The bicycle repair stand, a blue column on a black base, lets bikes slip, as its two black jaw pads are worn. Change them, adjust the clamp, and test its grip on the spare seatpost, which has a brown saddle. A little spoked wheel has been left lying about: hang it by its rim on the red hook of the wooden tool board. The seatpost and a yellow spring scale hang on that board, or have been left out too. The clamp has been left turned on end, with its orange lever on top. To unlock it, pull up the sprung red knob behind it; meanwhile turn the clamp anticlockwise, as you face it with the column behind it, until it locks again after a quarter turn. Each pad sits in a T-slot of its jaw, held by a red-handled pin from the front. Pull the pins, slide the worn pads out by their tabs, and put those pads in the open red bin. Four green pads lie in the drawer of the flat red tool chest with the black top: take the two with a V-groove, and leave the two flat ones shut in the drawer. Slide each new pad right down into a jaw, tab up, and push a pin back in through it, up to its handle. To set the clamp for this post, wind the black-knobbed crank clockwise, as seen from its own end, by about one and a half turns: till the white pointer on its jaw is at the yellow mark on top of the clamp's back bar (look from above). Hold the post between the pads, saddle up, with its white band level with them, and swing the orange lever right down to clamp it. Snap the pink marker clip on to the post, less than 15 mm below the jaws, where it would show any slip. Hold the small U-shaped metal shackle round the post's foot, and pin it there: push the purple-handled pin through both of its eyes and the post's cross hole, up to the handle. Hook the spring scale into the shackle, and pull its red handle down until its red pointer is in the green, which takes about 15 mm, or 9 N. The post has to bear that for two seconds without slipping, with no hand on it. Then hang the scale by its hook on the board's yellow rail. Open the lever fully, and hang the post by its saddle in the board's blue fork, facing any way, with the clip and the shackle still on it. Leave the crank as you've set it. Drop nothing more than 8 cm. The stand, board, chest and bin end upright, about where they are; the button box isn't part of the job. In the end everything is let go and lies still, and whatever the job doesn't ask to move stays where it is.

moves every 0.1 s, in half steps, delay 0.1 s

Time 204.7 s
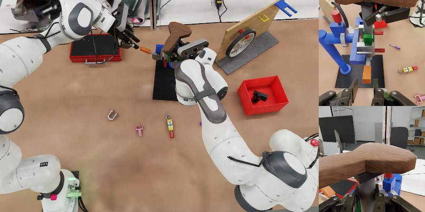C566 R514715424458526587590500544028e575681269 L473719425564577495492500400031e374656321

R504500500e490518489
R504498500
R504498500
R503498502
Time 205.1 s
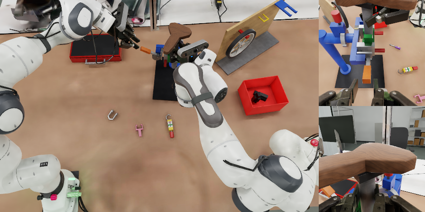C566 R514716424458526587590499543028e573684268 L473719425564577495492500400031e374656321

R503498502
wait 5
R503498499 L507508500
R505496499 L513516498
R504498498 L522530499
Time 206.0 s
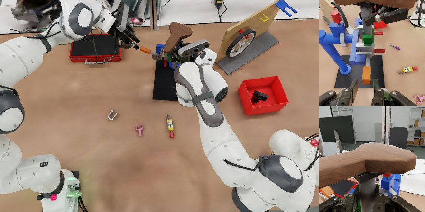C566 R515715425458525587590500543028e573684268 L474719425564577495492500400031e375656321

R501500498e496510495 L525538501500498500500
Re493510496 L525534501
L521528501
L518520501
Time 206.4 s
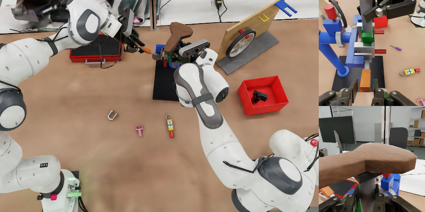C566 R515715424458525587590500543028e573684267 L479726424564576494492500400031e375658324

L518520501
L511514502500498500469
L502506501500498500469
L497500501500500500473
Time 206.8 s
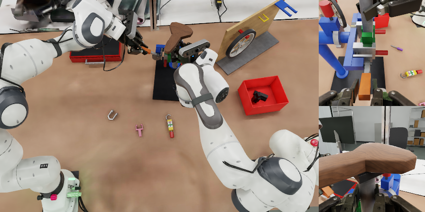C566 R515715424458525587590500543028e573685267 L482729424564576495492500400024e376659326

L498498499500500500481
L498498499500500500481
L498498499500500500481
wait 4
L493512500499500490490
L488524500499500478490
L486540501498500468490
